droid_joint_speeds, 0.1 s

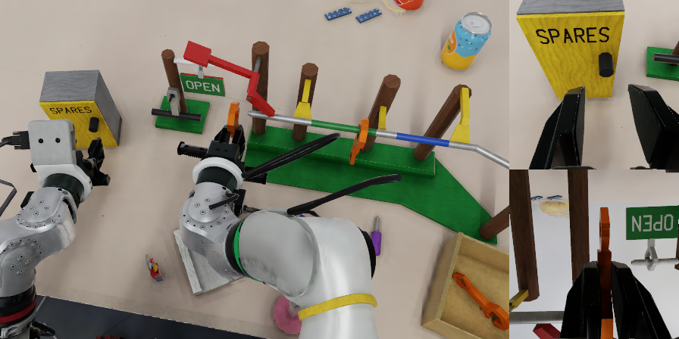R joints -117 -8 132 3 -31 47 55, 397 44 134, 94 5 -33, -5 100 1, 9. L joints -19 29 21 -32 -58 69 39, 344 254 106, 87 24 -42, 27 -96 0, 32. Camera 75 -59 662, 45 10 -89, 22 -97 0

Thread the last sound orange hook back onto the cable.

[0.14, -0.12, -0.19, 0.04, -0.31, -0.16, 0.19, 1.00, 0.00, 0.00, 0.00, 0.00, 0.00, 0.00, 0.00, 0.61]
